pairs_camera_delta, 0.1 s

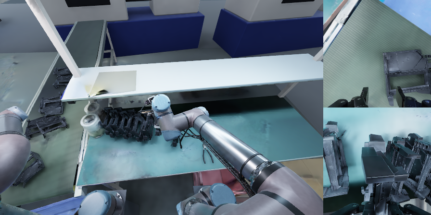R -25 61 832, -8 26 96, -100 -7 -6, 17. L -834 248 771, 4 61 79, -69 59 -42, 49. Camera 926, 0 -64 -77

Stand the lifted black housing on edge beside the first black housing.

R: position x=+12 y=+46 z=+65 rotation rx=-0.3 ry=+0.7 rz=+0.8 grip=-17 | L: position x=-30 y=+37 z=+53 rotation rx=-2.0 ry=-5.9 rz=-3.5 grip=-1
